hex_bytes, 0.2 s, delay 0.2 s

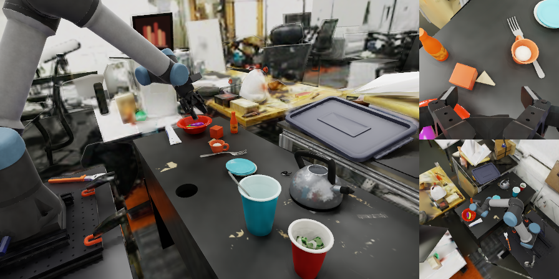R -69 336 972, 44 87 -21, -40 -2 -92, 85. Camera 462, -4 43 90, 100 9 0

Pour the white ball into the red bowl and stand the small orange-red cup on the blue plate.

84B91E8F57C691C85D000
